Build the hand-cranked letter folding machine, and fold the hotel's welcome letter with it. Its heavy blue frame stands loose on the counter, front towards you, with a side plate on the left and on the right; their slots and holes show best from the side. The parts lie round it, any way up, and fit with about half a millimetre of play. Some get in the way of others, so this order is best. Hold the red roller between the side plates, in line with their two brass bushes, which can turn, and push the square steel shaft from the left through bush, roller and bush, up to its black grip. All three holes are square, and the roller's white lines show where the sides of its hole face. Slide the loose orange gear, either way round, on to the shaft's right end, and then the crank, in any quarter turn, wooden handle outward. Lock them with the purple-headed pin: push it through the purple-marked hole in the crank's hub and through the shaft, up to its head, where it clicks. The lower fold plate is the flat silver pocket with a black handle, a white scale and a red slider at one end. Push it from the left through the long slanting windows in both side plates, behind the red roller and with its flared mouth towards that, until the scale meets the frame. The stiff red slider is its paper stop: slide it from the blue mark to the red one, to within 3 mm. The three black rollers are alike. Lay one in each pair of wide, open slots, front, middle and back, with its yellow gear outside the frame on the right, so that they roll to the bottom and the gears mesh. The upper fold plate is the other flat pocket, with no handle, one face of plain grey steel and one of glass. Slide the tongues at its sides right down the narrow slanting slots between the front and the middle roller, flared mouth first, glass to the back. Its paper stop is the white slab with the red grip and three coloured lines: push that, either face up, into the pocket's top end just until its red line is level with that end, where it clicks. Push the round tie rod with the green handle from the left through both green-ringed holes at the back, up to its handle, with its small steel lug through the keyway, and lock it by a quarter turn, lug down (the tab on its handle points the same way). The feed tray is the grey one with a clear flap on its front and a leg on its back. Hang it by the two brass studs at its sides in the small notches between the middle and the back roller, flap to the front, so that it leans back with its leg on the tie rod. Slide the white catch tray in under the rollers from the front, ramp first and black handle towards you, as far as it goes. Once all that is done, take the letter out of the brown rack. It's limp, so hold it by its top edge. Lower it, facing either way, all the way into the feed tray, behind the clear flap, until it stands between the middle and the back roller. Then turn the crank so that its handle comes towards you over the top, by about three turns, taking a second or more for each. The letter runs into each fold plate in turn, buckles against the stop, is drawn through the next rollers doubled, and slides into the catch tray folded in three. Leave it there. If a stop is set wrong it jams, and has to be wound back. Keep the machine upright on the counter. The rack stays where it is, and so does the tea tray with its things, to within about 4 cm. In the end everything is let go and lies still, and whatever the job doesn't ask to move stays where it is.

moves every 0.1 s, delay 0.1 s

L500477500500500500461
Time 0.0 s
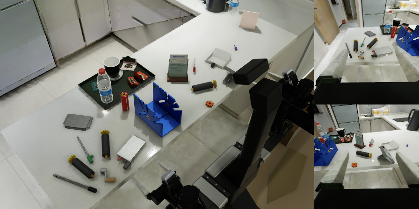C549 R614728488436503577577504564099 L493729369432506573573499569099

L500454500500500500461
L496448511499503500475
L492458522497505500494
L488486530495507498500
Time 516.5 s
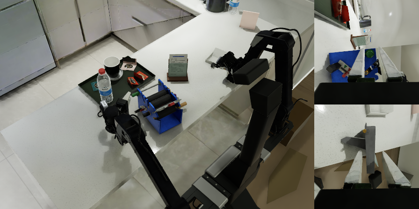C549 R602767538516568571554433551040 L467756486532495595503400494028

hold
hold
hold
R500501500500499500467
R500500500500499500467
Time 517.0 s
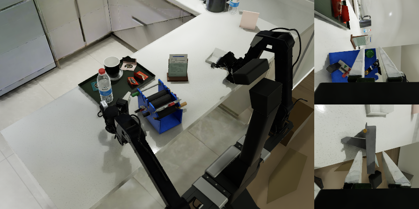C549 R602767538516568571554433551033 L467756486532495595503400494028

R500500500500500500482
R500500500500500500490
R500500500500500500490
R500500500500500500490
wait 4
R498477499499500501490 L501479492500500500540
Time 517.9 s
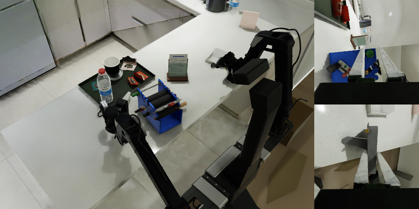C549 R602767538516568571554433552018 L467756486532495595503400494028

R496455498499501503490 L502458485500500500540
R491456499501503510490 L502447485501500501540
R485469501501504515490 L503451488502499501537
R487484496498503513490 L505463489500499500524
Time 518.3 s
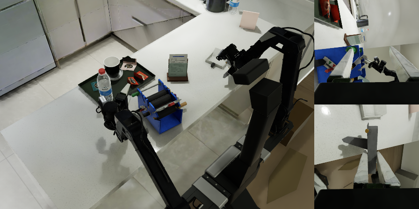C549 R600756537513571569561439551018 L468741482532494595504400493082

R488490494498504511490 L513473498499497500509
R487489495499504513490 L521474507500495502500
R486490495499503513490 L528474511500496503500
R488490495498504512490 L532479516500496503500
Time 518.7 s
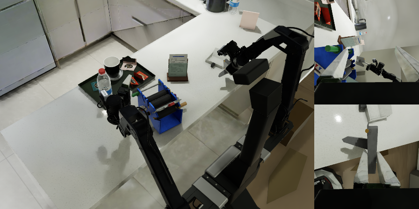C549 R596754534505576565573453550018 L472730481526495596505400494098

R487490495498504512490 L530484519501494503500
R487490495498504513490 L533487521501494503500
R487490495498504513490 L534489522500494503500
R487490495497504512490 L533487522500494503500
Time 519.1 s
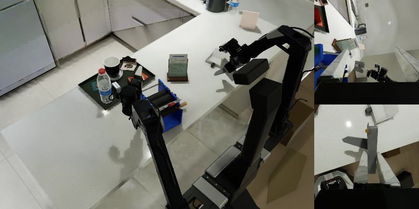C549 R591752531495580560584471546018 L484725490515497599510401495098

R487490495497504512490 L533483521501494504500
R487490495497504512490 L533482521502494504500
R487489495496504512490 L533483521501494504500
R487490495496504512490 L533485521501494504500
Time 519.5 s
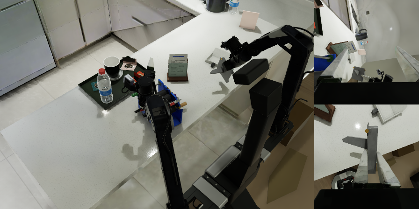C549 R587750529486582555590488541018 L495719498504496600515401496098

R485488494495505514490 L524494503499500508500
R483488492494506516490 L515504486497505513500
R484488494494506514490 L497514474495506512500
R486489494494505512490 L487515469496507509500
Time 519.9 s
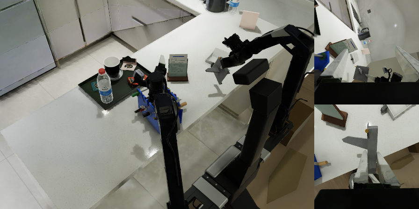C549 R582747526475583549594509532018 L502720495510500600530404497098

R487489495495504511490 L481515468496506508500
R488490495495504511490 L481516468496506509500
R487489495494504511490 L484515468496507509500
R488490494494504510490 L483515468496507508500
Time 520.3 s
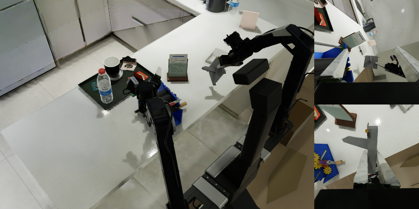C549 R578745524467584544594524525018 L497725484519506598540408498098

R487489495494504510490 L483515468496507508500
R487490495493504510490 L483515468496507508500
R487490495493505510490 L483515469496507508500
R488491495493505510490 L483515469496506508500
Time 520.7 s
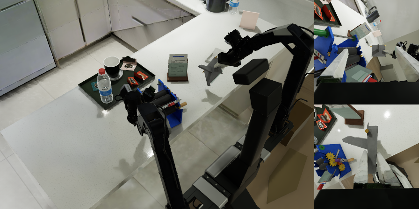C549 R573743521459583537591538515018 L491731472530513595551414496098

R488491494493504509490 L483516468496506508500
R488491495493504509490 L484515470496506507500
R491493497496502506490 L489509481497503504500
R489492496493503507490 L495503493
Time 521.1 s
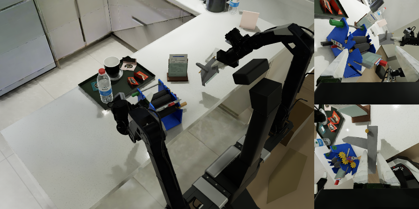C549 R569741519452582531587550504018 L485737461536521591560420495098

R484490493488505511490
R483489493488505511490
R486491494490505509490
R489492495492504507490
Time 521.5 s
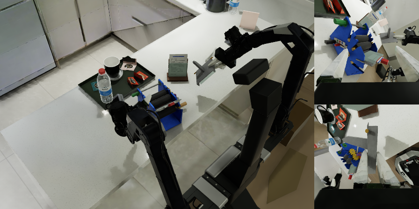C549 R564738516443579522579560489018 L484737460536522591560420496098

R493494497496501504490
R493494498497501504490
R493494497495502504490
R492494497495502505490
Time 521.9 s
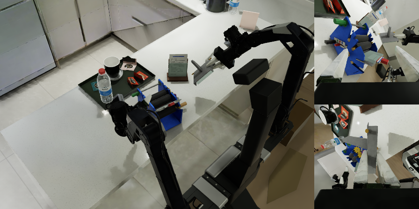C549 R562737514440578518576562480018 L484737459536522591561421495098

R491493497495501505490
R491494497495501505490
R493494498497501503490
R496496500
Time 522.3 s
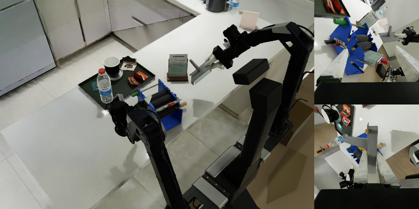C549 R559736513436576513571564473018 L485737460536522591561421495098

R497496500
R498497500
R498497500
R498497499
R498497500
R498497499
R499498500
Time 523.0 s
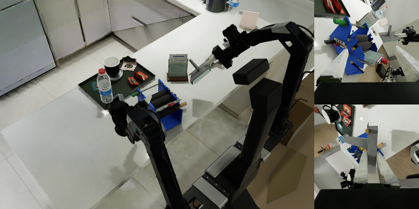C549 R558735513436576513571565473018 L485737460536522591561421495098

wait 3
R493495496493502504490
R487492492486505508490
R484493491483505508490
R483494491483504507490
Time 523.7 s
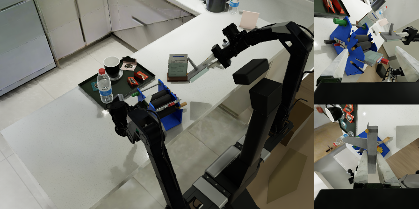C549 R555732511431572507564566461018 L485737460536522591561421495098

R482494491482504506490
R483494491482504505490
R483494491482503505490
R483494491482502504490
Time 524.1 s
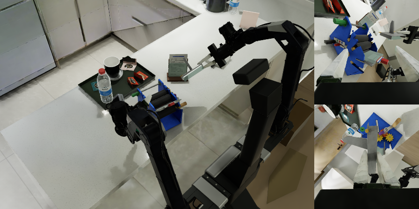C549 R547729506424564492554556438018 L485737460536522591561421495098

R483494491482502504490
R483494490481502503490
R483494490481501503490
R482493491481501502490
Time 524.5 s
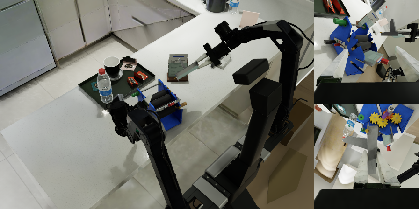C549 R541725502420556478549540422018 L485737460536522591561421495098

R483494491481501501490
R483494490481500501490
R483494490481500500490
R482493491481499500490
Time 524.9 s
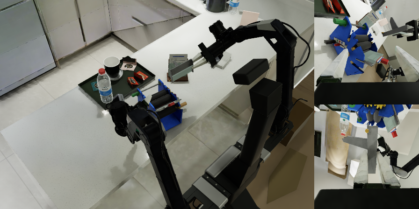C549 R535722499419548467547520414018 L485737460536522591561421495098

R482493490481498500490
R482494490481498499490
R482494490481498498490
R482493490481498497490
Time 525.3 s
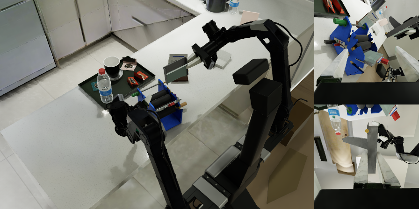C549 R528719495420537454548494412018 L485737460536522591561421495098

R481496491482497497490
R479498492482497498490
R477513497488498499490
R476527502495498500490
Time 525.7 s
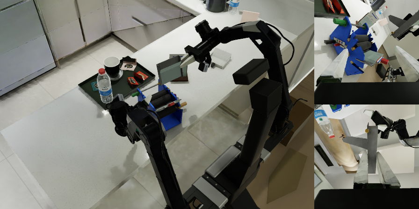C549 R521716492422526444549471418018 L485737460536522591561421495098

R478533503496499498490
R486523502497499498490
R489519501
R489513502
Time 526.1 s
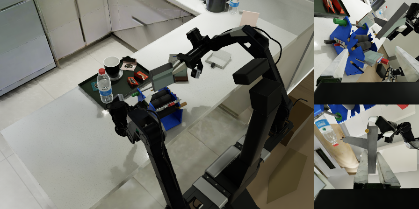C549 R513726493423525442550466420018 L485737460536522591561421495098

R489515502
R491515502
R493514501
R495511501
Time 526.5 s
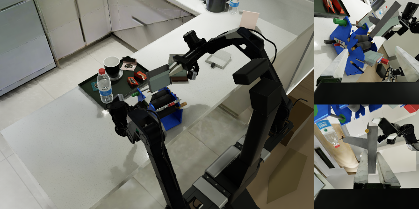C549 R510732494423525441550466420018 L485737460536522591561421495098

R495507500
R495507501
R495508501
R496509501
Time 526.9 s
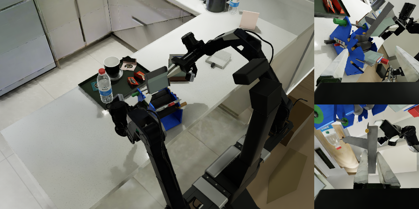C549 R508734494423525441550467420018 L485737460536522591561421495098

R497507500
R498504500
R499502499
hold
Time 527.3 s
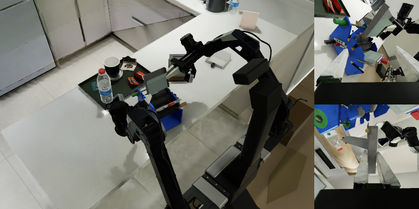C549 R507735495423525441550467420018 L485737460536522591561421495098

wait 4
R499505499
R499508498500500501490
R499509498
R500509498
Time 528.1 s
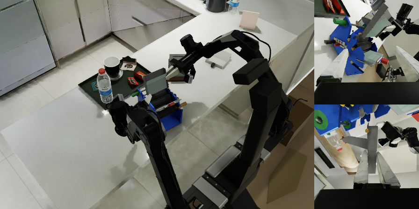C549 R507736494423524442550467420018 L485737460536522591561421495098

R500508499
R500506500
R500506500
R500506500
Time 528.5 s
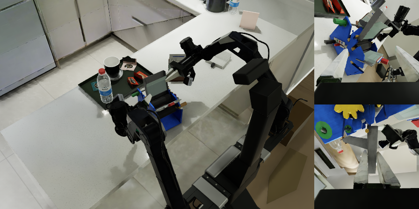C549 R507739494423524441550467420018 L485737460536522591561421495098

R501507500
R501507500
R500507500
R500507500
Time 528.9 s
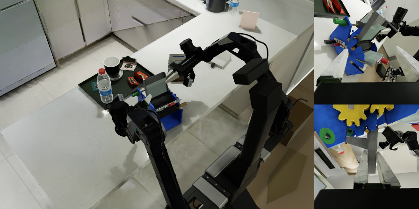C549 R507742494423524441550467420018 L485737460536522591561421495098

R501504500
R501502501
hold
hold
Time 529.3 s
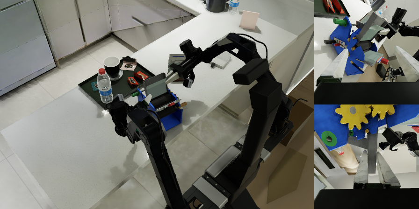C549 R507743494423524441551467420018 L485737460536522591561421495098

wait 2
R500501500500500499516
R500501500500500499516
R500501500500500500511
hold
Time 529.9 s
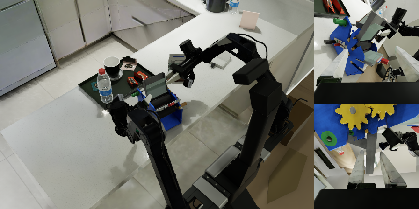C549 R507743494423524441551467420032 L485737460536522591561421495098

hold
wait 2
R508498506
R514496511
R516495514
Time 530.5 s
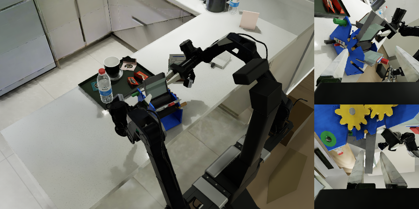C549 R509743495424524440552468421032 L485737460536522591561421495098

R510495510
R507496506
R508497506
R508496506
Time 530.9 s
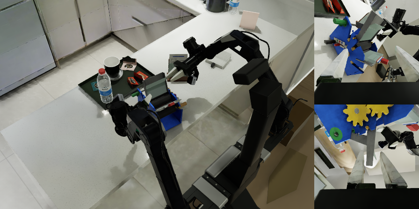C549 R513742497423524440551467421032 L485737460536522591561421495098

R507496508
R506495506
R506496506
R506496506
